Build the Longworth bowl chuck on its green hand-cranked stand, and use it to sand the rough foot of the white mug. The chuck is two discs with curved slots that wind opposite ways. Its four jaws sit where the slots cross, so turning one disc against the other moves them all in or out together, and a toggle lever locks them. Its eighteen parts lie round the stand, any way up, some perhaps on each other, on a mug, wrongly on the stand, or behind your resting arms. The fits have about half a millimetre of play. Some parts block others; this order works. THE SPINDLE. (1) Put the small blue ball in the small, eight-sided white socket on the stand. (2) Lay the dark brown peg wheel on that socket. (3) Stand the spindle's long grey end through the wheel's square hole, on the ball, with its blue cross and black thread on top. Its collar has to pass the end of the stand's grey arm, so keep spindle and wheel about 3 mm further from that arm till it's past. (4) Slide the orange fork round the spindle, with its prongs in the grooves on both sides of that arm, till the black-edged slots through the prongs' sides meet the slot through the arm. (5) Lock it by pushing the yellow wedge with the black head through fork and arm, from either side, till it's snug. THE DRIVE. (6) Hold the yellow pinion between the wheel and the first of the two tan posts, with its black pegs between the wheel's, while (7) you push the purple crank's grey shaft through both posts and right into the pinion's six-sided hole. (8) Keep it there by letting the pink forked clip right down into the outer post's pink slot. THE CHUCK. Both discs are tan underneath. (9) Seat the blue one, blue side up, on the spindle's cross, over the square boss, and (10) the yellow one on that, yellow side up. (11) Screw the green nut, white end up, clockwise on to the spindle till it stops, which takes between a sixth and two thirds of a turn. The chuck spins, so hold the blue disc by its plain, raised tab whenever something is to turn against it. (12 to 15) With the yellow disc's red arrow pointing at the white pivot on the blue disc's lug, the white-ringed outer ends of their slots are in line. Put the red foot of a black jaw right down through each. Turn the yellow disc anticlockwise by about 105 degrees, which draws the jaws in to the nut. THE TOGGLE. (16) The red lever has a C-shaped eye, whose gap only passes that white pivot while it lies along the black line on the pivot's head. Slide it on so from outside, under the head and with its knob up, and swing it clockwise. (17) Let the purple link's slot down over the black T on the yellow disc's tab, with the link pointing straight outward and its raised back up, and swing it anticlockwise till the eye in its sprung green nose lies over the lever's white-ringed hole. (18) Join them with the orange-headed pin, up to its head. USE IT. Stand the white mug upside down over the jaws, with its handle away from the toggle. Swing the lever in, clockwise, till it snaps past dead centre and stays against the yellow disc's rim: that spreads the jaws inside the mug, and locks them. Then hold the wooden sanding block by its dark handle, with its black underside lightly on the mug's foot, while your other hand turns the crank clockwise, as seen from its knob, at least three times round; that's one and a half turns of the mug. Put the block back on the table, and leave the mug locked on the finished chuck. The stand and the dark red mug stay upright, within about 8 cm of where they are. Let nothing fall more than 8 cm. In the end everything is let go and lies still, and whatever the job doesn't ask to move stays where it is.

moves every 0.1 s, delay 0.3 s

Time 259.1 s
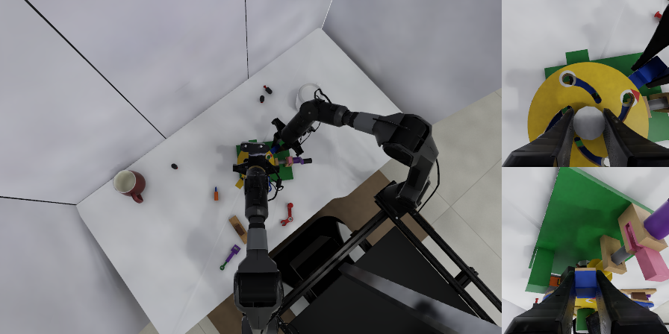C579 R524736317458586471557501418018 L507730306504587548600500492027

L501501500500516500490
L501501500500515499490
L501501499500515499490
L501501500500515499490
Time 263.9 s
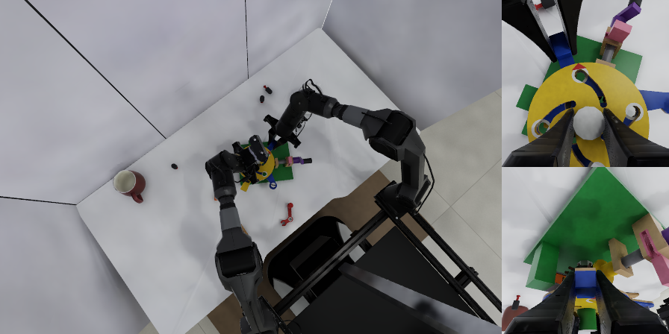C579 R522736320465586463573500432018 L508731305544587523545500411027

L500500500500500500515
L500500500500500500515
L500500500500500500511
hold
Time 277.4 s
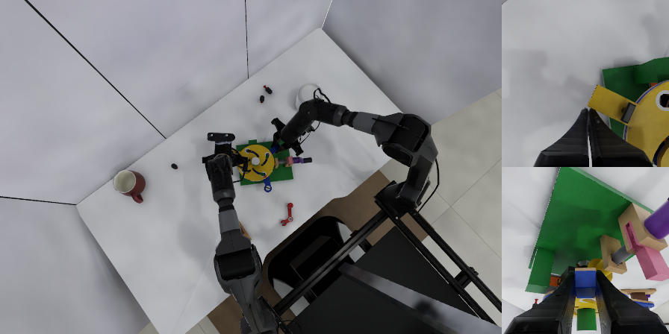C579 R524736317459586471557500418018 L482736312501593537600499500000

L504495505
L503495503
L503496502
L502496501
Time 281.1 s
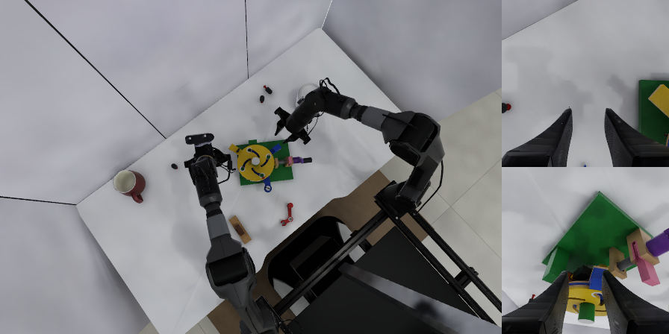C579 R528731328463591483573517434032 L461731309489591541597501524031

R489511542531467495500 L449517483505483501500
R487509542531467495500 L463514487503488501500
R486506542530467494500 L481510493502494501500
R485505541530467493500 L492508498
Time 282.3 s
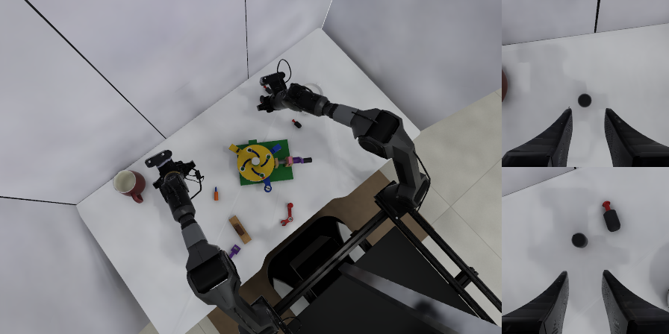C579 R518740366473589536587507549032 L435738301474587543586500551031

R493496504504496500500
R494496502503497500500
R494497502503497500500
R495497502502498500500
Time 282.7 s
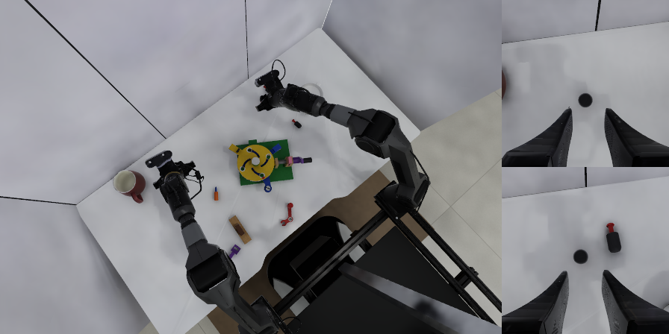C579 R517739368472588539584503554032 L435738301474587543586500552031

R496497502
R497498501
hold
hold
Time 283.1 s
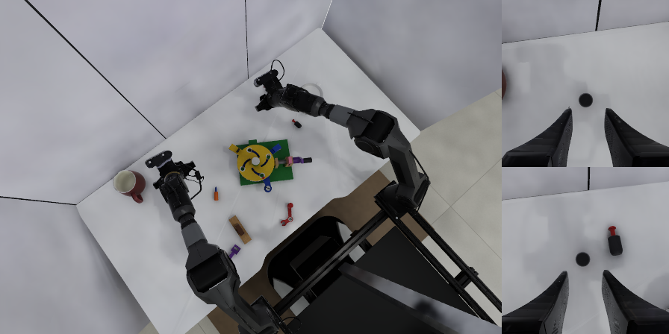C579 R516739368471587539583502556032 L435738301474587543586500552031

hold
hold
hold
R500504502 L499503502
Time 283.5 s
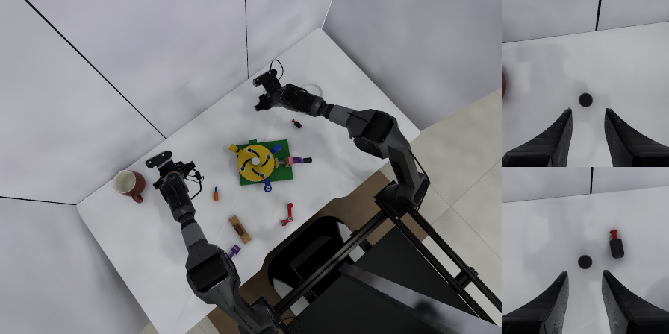C579 R515738368471587540583502556032 L435738301474587543586500552031

R499507504 L497506504
R497512507 L495512507
R496515509 L493514509
R497515509 L493513510
R498510507 L494507508
R499508507 L495505508
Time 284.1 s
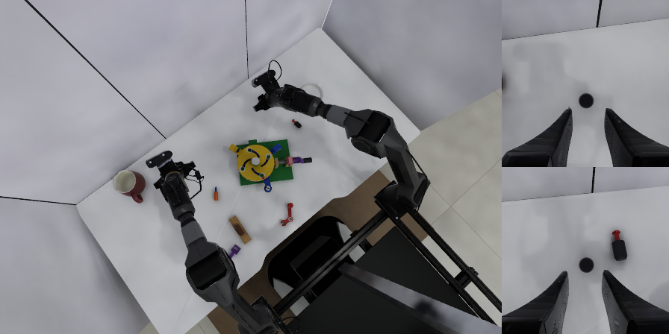C579 R514743369471587539582501557032 L434743302475587542586500552031

R498506508 L496504508
R498506509 L496505508
R499507509 L496505507
R500506508 L496504507
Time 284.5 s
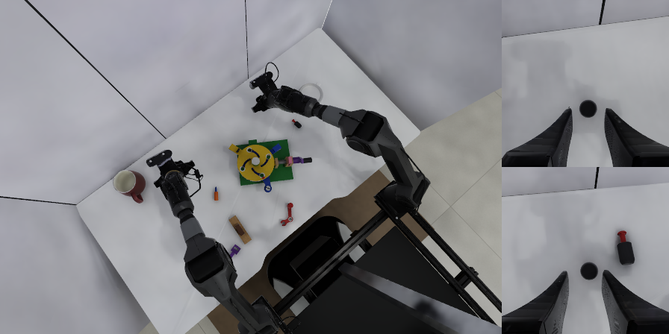C579 R513746370472588539582501557032 L433746303475587542585500552031

R500505507 L497503507
R499504507 L497502507
R500502506 L498500505
R501500506 L498499504
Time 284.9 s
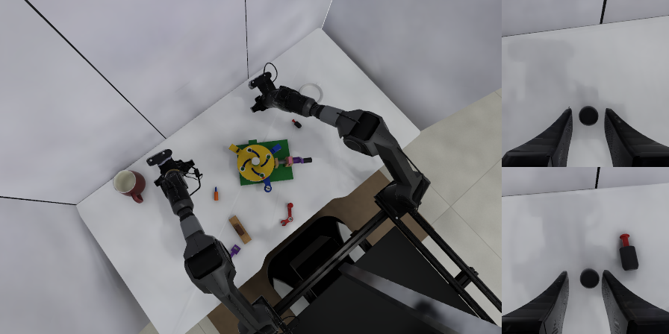C579 R512748371472588539582501557032 L432748305475587542585500552031

R501499505 L498498504
R501499505 L499498504
R502499504 L499497504
R502500504 L499497503
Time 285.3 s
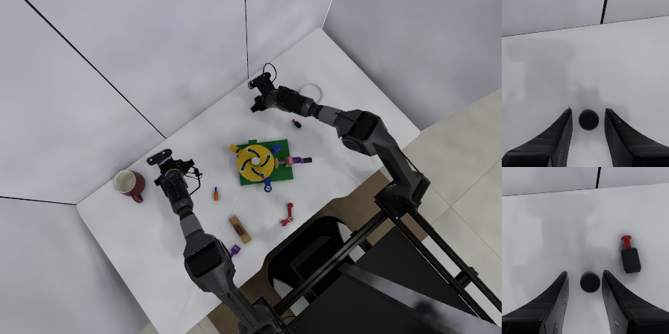C579 R512749372472587539582501557032 L432749305475587542585500552031

R502500503 L499498503
L499499502
hold
hold
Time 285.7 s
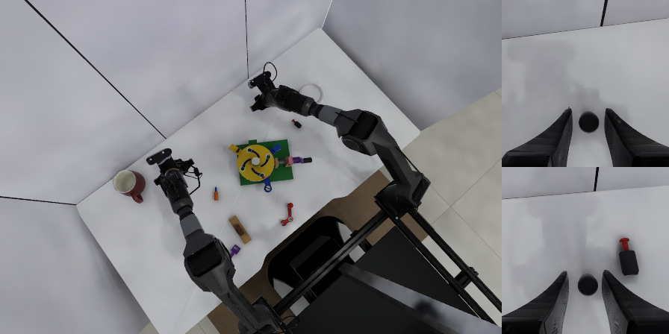C579 R512749373472587540582501557032 L432749306474587542585500552031

hold
R500501499500501500477 L500500499500500499477
R500501499500501500477 L501500500500500499477
R500500499500501500489 L501500500500500499489
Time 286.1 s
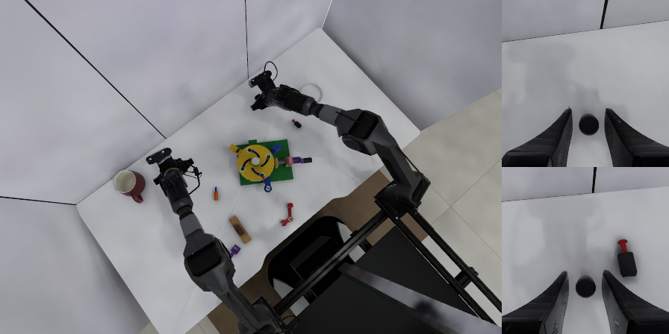C579 R512748373471587540583502556032 L432748306474587543586500552031

R500500499500500500492 L501500499500499499493
R500501499500500500492 L501501499500499499493
R501501500500500500492 L501501499500499499493
hold
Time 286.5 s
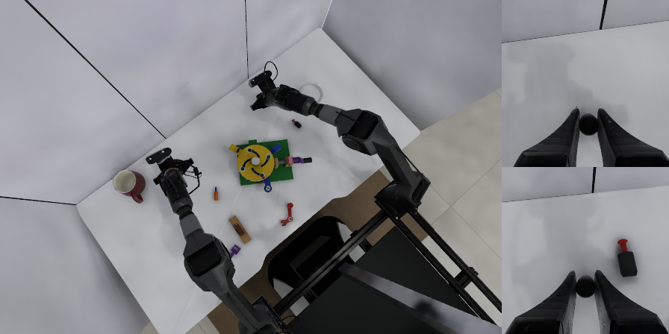C579 R512748373471587540583502556017 L432748306474587543586500551017

hold
hold
hold
R501496499 L500497499
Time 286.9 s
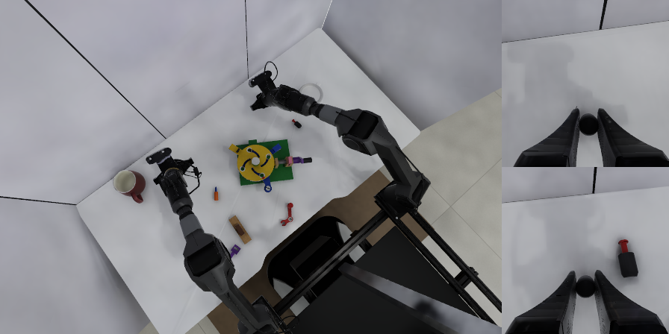C579 R512748373470587540583502556017 L432748306475587543586500551017

R500492499 L500493500
R501484497499500500490 L502485500499501500490
R501476495498500500490 L504477501
R501473486493500503490 L510474503500504501490
R501473479489500505490 L515473505501506501490
R501472464482500507490 L530474508501510502490
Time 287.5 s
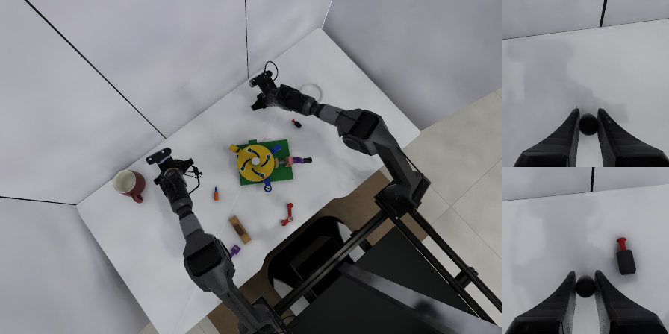C579 R513747372472588539583502555017 L432747305476588541586499552017

R503471453477500509490 L543477509500514501490
R503467440472499512490 L558477507499518501490
R502463432468498514490 L566475506499521500490
R500463426465497516490 L572474502499523500490
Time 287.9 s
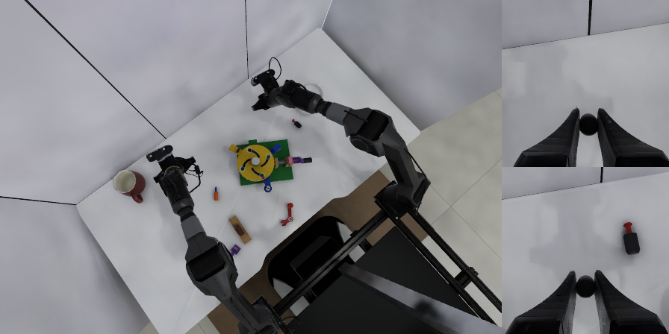C579 R513739362467591525583516553017 L438740307478587543589500546017

R500465423464497518490 L574473499499524501490
R500469424462498519490 L575474494500525501490
R499471426462500519490 L574475491500525501490
R498472435463503519490 L569477487500524501490
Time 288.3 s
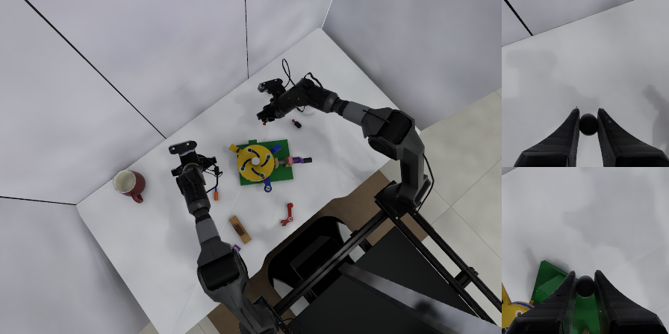C579 R515729339453588491579546541017 L460733308489588546597499524017

R497471443464505520490 L565479485500522501490
R497473461472505517490 L553483485500518500490
R496475476480505514490 L544486486500516500490
R496481489490503510490 L531494490501511500490
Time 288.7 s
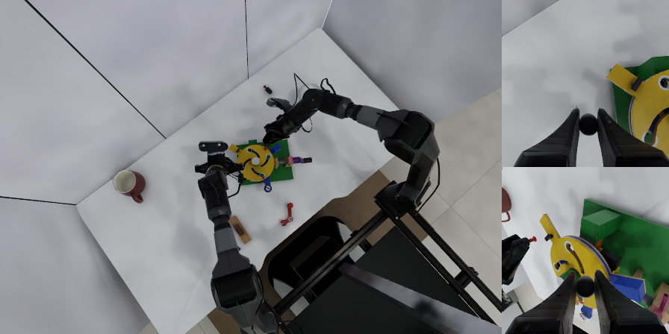C579 R516723317438568461569571513017 L482725305501588548600500498017

R497485496496501507490 L523501492501509501490
R497489499499500505490 L514505496501505501490
R498490500499499504490 L508506500501503501490
R498491500499499503490 L504501502
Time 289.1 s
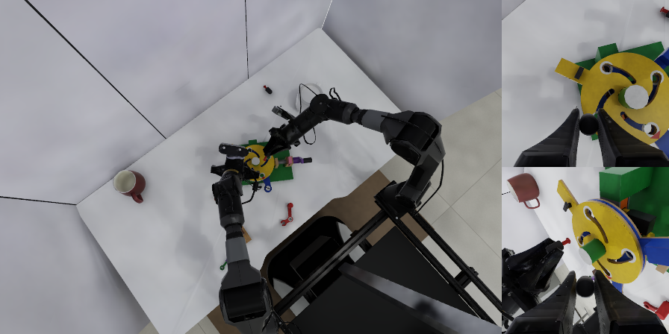C579 R515720311430554454563578496017 L494724300509588546599499485017

R498491500499499503490 L503500502
R498492500500499503490 L503500501
R498493500 L503500501
R498495501 L503500501
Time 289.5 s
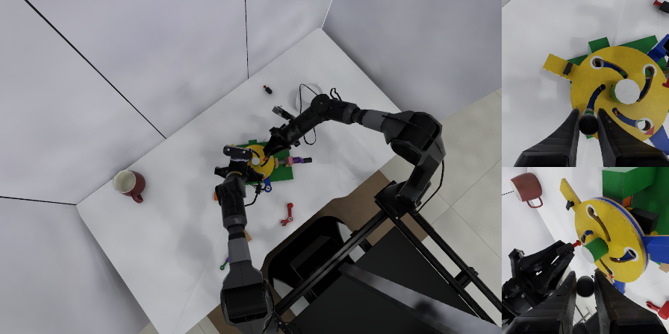C579 R515719310429553454562578496017 L495725300509588547599499484017

R498497501 L503500501
R499498501 L502499501
hold
hold
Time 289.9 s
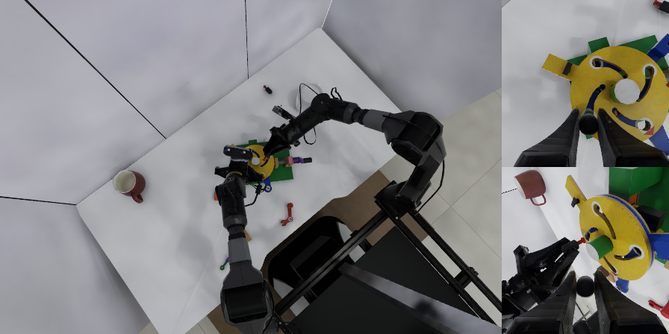C579 R515717310428552453560580496017 L495725300509588547599499483017

hold
L500500501
L501501501
L501503501
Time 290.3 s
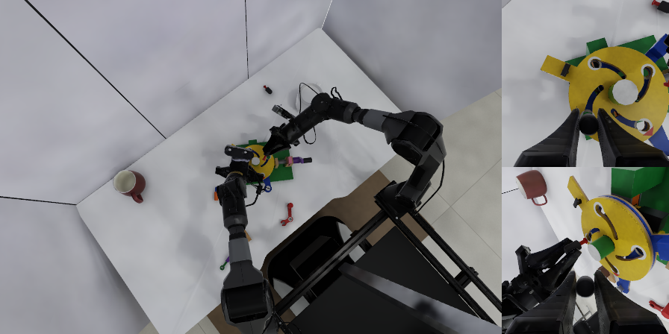C579 R515717310428552453560580496017 L496725301509588547598500483017

L500504500501500500490
L500505500
L500506500
L499505500
L499505500
L499506500
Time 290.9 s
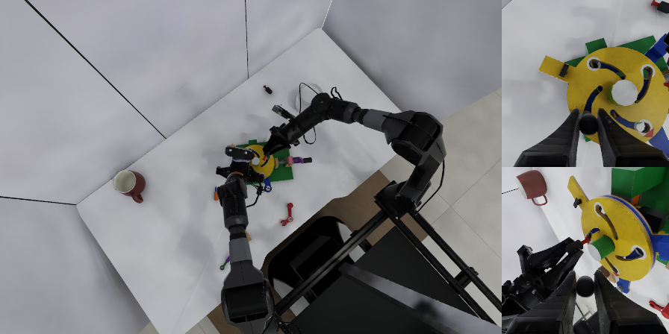C579 R514717310428552453560580496017 L496726301509587548598500482017

L498507500
L498507500
L497508500
L497508500
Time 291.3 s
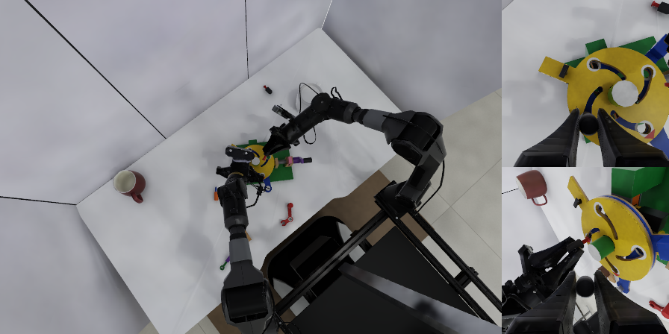C579 R514717310428552453560580496017 L496726301509587549598500482017

L497509499
L497511499
L497512498
L498512498
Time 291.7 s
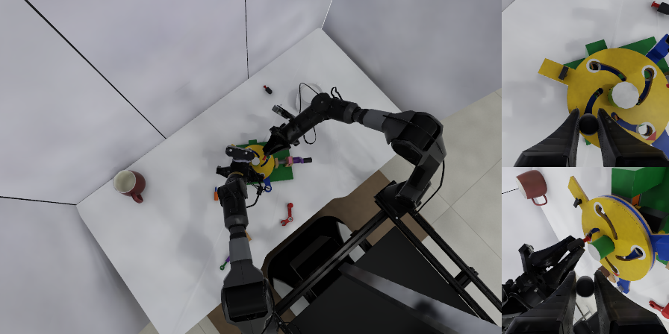C579 R514717310428552453560580496017 L496726301509586550598501482017

L498514498497499499490
L498514497497499499490
L498513497496499499490
L499513497496499499490
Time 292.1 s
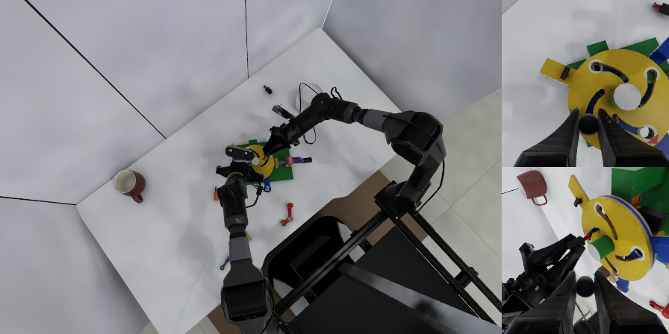C579 R514717310428552453560580496017 L496727302508586551598501482017

L499513496496499499490
L499513496496499499490
L499513496496499499490
L500500500500500500490
L500500500
hold
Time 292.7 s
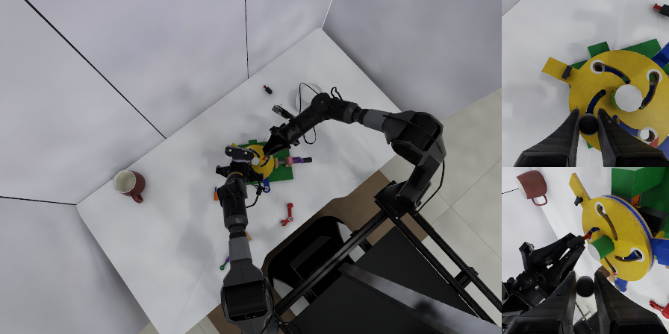C579 R514717310428552453560580496017 L495727302508586551598501483017

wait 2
L500501499498500500490
L500500498
L499499498496500500490
L500499497496500500490
L500499496496500500490
L500499496
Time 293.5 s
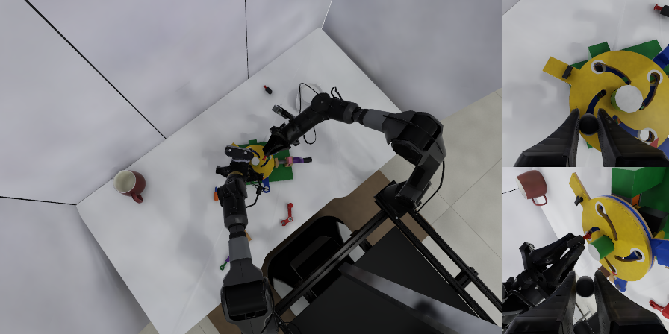C579 R514717310428552453560580496017 L495727302508586550599500483017

L501497497
L501495499
L501495499
L501495499
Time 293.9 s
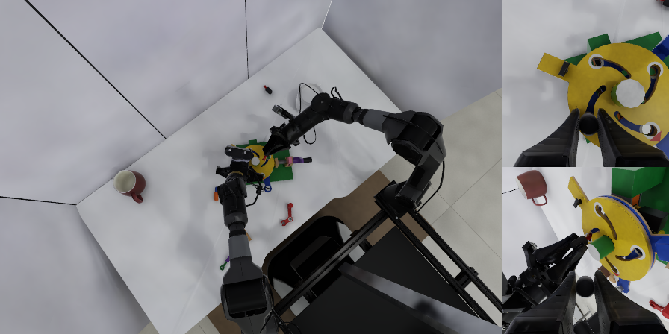C579 R514717310428552453560580496017 L495728301508588547599499483017

L501496499
L501497499
L501497499
L500496500
L500495501
L500495501
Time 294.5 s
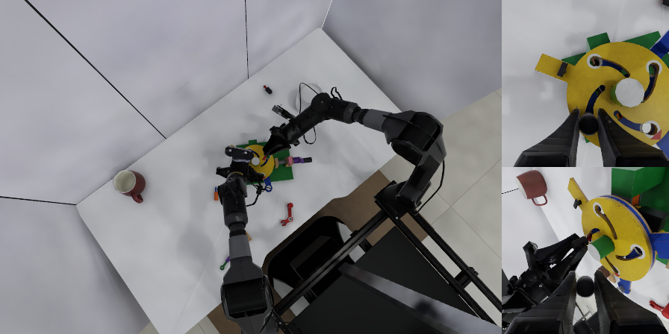C579 R514717310428552453560580496017 L496729301509588546599499483017

L500495501
L500495501
L500495501
L500496501
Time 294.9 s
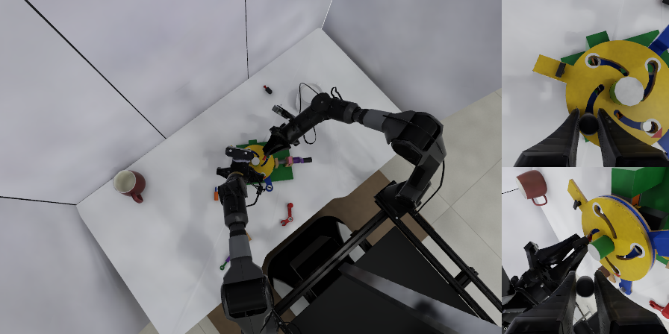C579 R514717310428552453560580496017 L496729300509588546599499483017

L500496501
L500496501
L499497501
hold
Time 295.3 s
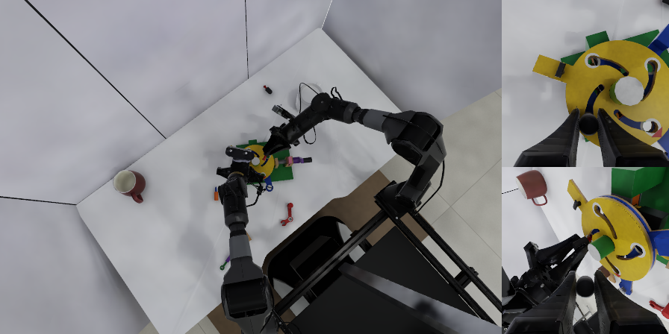C579 R514717310428552453560580496017 L496729300508588546599500483017

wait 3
L499500501
L498500501
L497500501
L497502501
L497503501501501500490
L498504501
L498505501
L498506501
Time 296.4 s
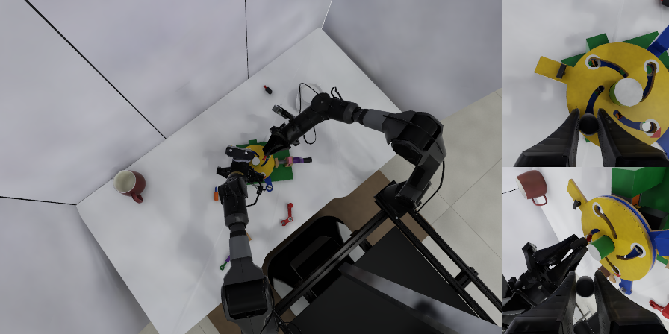C579 R514717310428552453560580496017 L496728301508588547598500482017

L498508500
L498509500
L498510499
L499510499
